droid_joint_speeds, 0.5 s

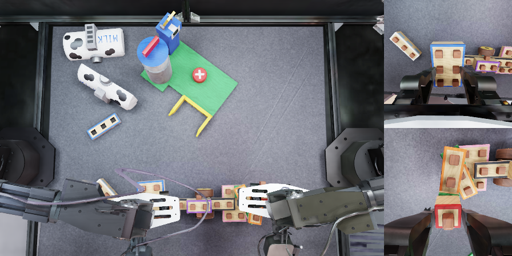R joints 15 -10 26 -3 71 -73, -66 -177 144, 1 1 -100, 3 100 1, 31. L joints -13 8 2 -1 80 73, -86 86 162, -2 -1 -100, 8 -100 1, 45. Camera 2 -9 844, 12 0 -99, 0 -100 0

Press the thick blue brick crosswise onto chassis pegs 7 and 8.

[0.00, 0.00, 0.00, 0.00, 0.00, 0.00, 1.00, -0.06, -0.01, 0.09, 0.00, -0.07, 0.01, 1.00]
